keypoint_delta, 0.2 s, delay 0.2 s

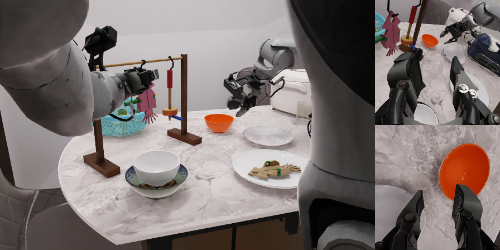R 171 310 1065, -50 86 12, -45 -38 81, 41. L -92 124 707, 36 -1 93, 85 -39 -34, 34. Camera 407, 0 32 95, 100 0 0

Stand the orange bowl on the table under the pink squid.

R506499510507501505508505496 L500500500496502502504498498
